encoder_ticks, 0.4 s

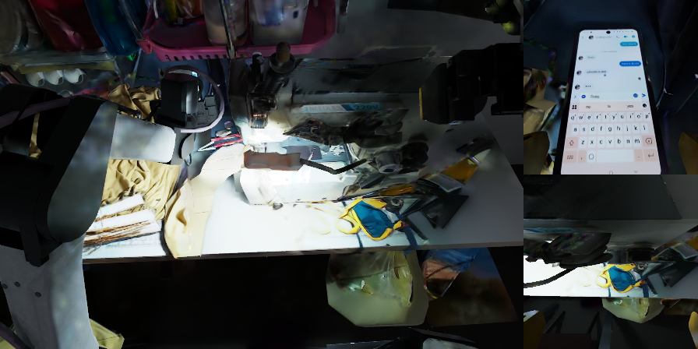R joints -12 77 98 -83 -6 -11, 277 -271 396, 48 0 -88, 1 -100 0, 94. L joints -16 126 69 25 -18 -12, 547 133 119, 86 9 -50, 11 -99 0, 87. Camera 49 -2 649, 49 -5 -87, -6 -100 3
1908,2924,3161,1103,1982,1923,94,1868,3486,2827,2337,1838,1913,87

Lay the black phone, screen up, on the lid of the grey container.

1908,2924,3161,1103,1982,1923,94,1858,3413,2766,2342,1827,1904,86
